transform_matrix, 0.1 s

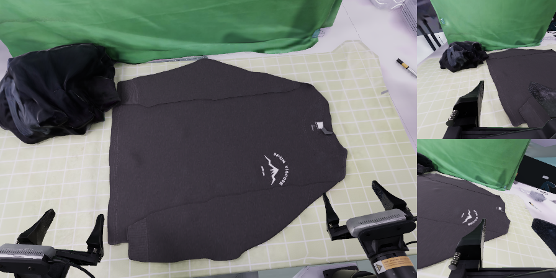R 180 -296 149, 94 0 -35, 10 -96 26, 93. L 179 266 145, 93 -14 -35, -18 -98 -6, 93. Camera 88 7 675, 42 -4 -91, -9 -100 0
right matrix: 0.335 0.101 0.937 0.180 0.281 -0.960 0.003 -0.296 0.899 0.263 -0.350 0.149; gripper: 0.093
left matrix: 0.332 -0.177 0.927 0.179 -0.120 -0.982 -0.144 0.266 0.936 -0.063 -0.347 0.145; gripper: 0.093

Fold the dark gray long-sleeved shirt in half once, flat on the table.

right matrix: 0.401 0.254 0.880 0.180 0.440 -0.896 0.058 -0.284 0.803 0.364 -0.472 0.141; gripper: 0.088
left matrix: 0.401 -0.297 0.867 0.176 -0.249 -0.946 -0.209 0.251 0.882 -0.132 -0.453 0.138; gripper: 0.088
